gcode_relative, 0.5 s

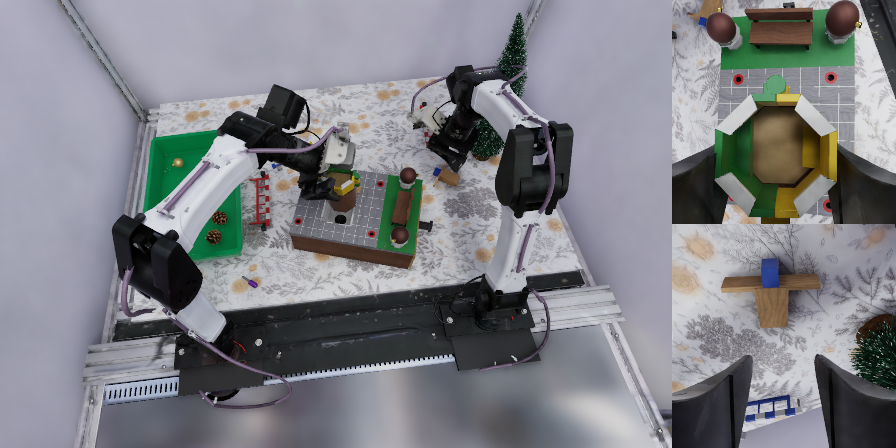R 393 -320 85, 9 5 -100, 82 -58 4, 52. L 266 4 230, -12 -80 -59, -94 28 -19, 67. Camera -167 44 881, 46 -3 -89, -11 -99 -2

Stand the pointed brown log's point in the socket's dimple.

T1 G91 G1 X1.1 Y-0.4 Z-0.2 A0.2 B0.0 C0.1 S51.6
T2 G91 G1 X-0.5 Y0.0 Z-0.2 A0.1 B-0.1 C0.1 S26.8
